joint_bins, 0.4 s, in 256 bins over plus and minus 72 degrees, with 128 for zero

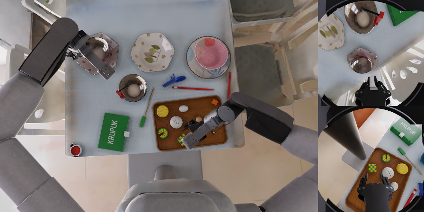R joints 50 62 -80 -117 8 12 65, 222 -100 64, -26 43 -87, 84 54 1, 48. L joints -101 37 120 -68 4 -13 -68, 562 307 159, 20 20 -96, -71 71 0, 18. Camera 201 25 1012, 15 -1 -99, -6 -100 0

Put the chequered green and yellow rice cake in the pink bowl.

123 122 124 131 123 129 122 174 128 128 128 128 128 128 128 66
